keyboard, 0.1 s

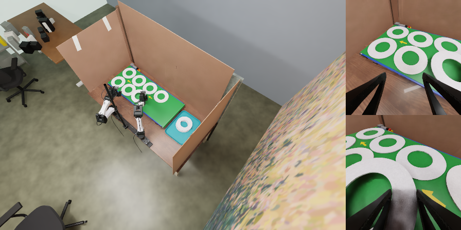R -378 1896 1253, -2 55 83, 100 1 2, 49. L -685 1789 1249, 22 54 81, 97 0 -26, 72. Camera 2001, 0 89 45, 100 0 0

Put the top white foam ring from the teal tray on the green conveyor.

R> x4
